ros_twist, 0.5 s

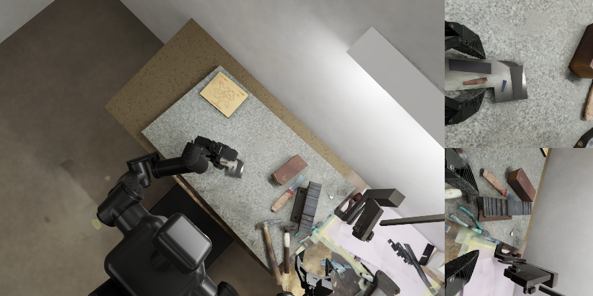R 378 -440 181, 75 32 -58, 41 -91 3, 95. L 401 112 24, 15 -39 -91, -92 -38 1, 58. Camera 257 18 1407, 12 11 -99, 71 -71 1

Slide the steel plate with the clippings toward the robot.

right_twist: {linear: {x: 0.000, y: 0.001, z: 0.000}, angular: {x: 0.00, y: 0.00, z: 0.00}}
right_gripper: {position: 0.095}
left_twist: {linear: {x: -0.004, y: -0.166, z: -0.004}, angular: {x: 0.00, y: 0.00, z: -0.64}}
left_gripper: {position: 0.040}
